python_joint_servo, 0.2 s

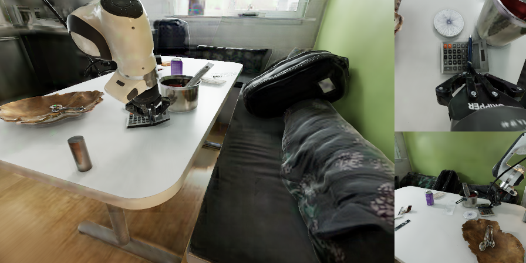R joints -14 34 11 -122 71 164 53, 594 -30 32, 34 32 -89, 78 -63 7, 9. Camera 262 -500 319, 66 55 -51, 65 -76 4
arm.servo_j([-0.241, 0.596, 0.191, -2.122, 1.243, 2.868, 0.927])
arm.gripper.move(0.009)

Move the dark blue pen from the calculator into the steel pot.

arm.servo_j([-0.180, 0.501, 0.114, -2.168, 1.068, 2.812, 1.098])
arm.gripper.move(0.000)
